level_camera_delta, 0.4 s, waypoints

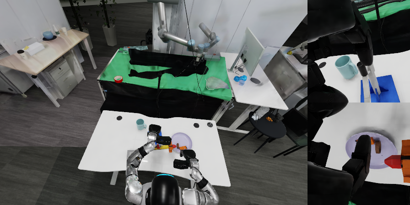R 237 1010 324, -17 98 -6, -26 2 97, 47, tips -11 55 133, -10 112 130, -48 45 62. L 48 916 466, 0 100 5, -45 5 -89, 53, tips 4 -56 133, 3 -117 133, -40 -46 63. Camera 1163, 2 75 66, 100 -2 0

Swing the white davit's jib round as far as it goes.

R500500500500500500506t500501500i500500500 L508499513503503504498t500500500i500500500
